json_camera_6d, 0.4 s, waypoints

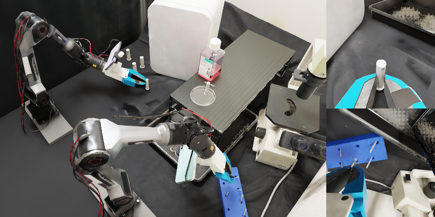R 223 229 846, 49 52 69, 19 -85 50, 2. L -89 -120 1186, 88 37 30, -9 75 -65, 10. Camera 904, 0 -62 -79
{"right": {"position": [0.223, 0.229, 0.846], "rotation": [-0.848, 0.112, 0.519, 0.193, -0.845, 0.498], "gripper": 0.002}, "left": {"position": [-0.089, -0.120, 1.186], "rotation": [0.469, -0.547, -0.693, -0.090, 0.751, -0.654], "gripper": 0.010}}

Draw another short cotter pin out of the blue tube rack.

{"right": {"position": [0.223, 0.229, 0.847], "rotation": [-0.848, 0.113, 0.518, 0.192, -0.845, 0.499], "gripper": 0.000}, "left": {"position": [-0.085, -0.121, 1.190], "rotation": [0.434, -0.499, -0.750, -0.146, 0.783, -0.605], "gripper": 0.000}}
